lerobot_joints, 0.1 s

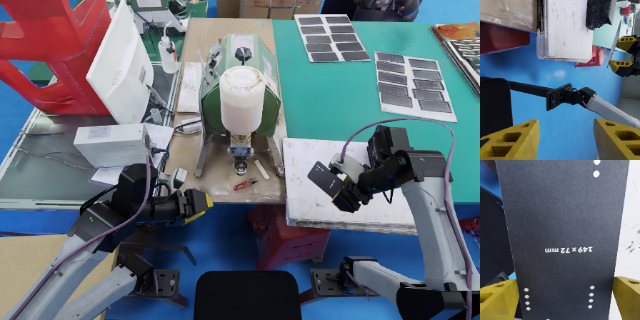R joints 0 66 76 -86 -18 -51, 200 -262 238, 24 30 -92, 79 -61 0, 70. L joints -32 42 51 -47 35 -60, 137 113 267, 24 -83 -50, 3 -51 86, 42. Camera -115 40 868, 55 -3 -84, -1 -100 2
{"right_j1.pos": -0.4, "right_j2.pos": 65.9, "right_j3.pos": 75.9, "right_j4.pos": -85.8, "right_j5.pos": -17.7, "right_j6.pos": -50.7, "right_grip.pos": 75, "left_j1.pos": -31.9, "left_j2.pos": 42.0, "left_j3.pos": 51.0, "left_j4.pos": -46.8, "left_j5.pos": 35.2, "left_j6.pos": -59.5, "left_grip.pos": 45}

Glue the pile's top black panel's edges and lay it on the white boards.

{"right_j1.pos": 6.4, "right_j2.pos": 64.6, "right_j3.pos": 73.4, "right_j4.pos": -85.2, "right_j5.pos": -21.5, "right_j6.pos": -52.1, "right_grip.pos": 67, "left_j1.pos": -35.3, "left_j2.pos": 42.1, "left_j3.pos": 49.0, "left_j4.pos": -38.0, "left_j5.pos": 32.0, "left_j6.pos": -71.1, "left_grip.pos": 45}
